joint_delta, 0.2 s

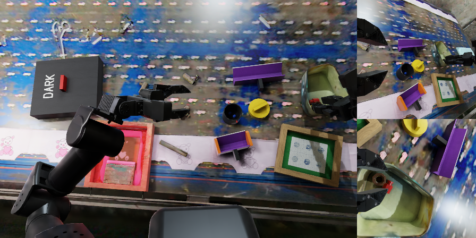R joints -41 -70 51 -84 -50 41 28, 505 -442 68, 41 25 -88, 52 -86 0, 37. L joints -25 43 -28 -131 -10 36 -64, 442 48 246, 32 -67 -67, -88 5 -47, 52. Camera 153 -3 1015, 28 9 -95, 4 -100 -8

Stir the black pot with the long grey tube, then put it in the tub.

R500500499500500501500501 L500500500500500500500501
